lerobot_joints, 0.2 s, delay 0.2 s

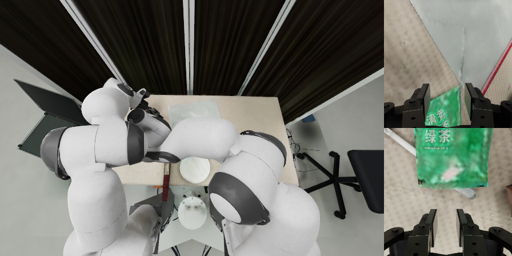R joints 21 39 30 -106 -24 139 37, 417 245 58, -2 5 -100, -32 -95 -4, 20. L joints -10 43 25 -99 -54 99 20, 570 228 57, -23 -66 -71, -29 -65 70, 36. Camera 197 10 866, 36 1 -93, 3 -100 0
{"right_j1.pos": 21.1, "right_j2.pos": 38.6, "right_j3.pos": 30.2, "right_j4.pos": -105.8, "right_j5.pos": -24.3, "right_j6.pos": 139.3, "right_j7.pos": 37.4, "right_grip.pos": 24, "left_j1.pos": -9.8, "left_j2.pos": 42.7, "left_j3.pos": 25.3, "left_j4.pos": -99.1, "left_j5.pos": -54.0, "left_j6.pos": 99.1, "left_j7.pos": 19.9, "left_grip.pos": 43}

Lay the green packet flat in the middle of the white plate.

{"right_j1.pos": 23.3, "right_j2.pos": 41.9, "right_j3.pos": 28.3, "right_j4.pos": -101.2, "right_j5.pos": -24.9, "right_j6.pos": 138.8, "right_j7.pos": 39.9, "right_grip.pos": 24, "left_j1.pos": -11.4, "left_j2.pos": 42.3, "left_j3.pos": 25.3, "left_j4.pos": -100.6, "left_j5.pos": -54.4, "left_j6.pos": 101.7, "left_j7.pos": 18.6, "left_grip.pos": 43}
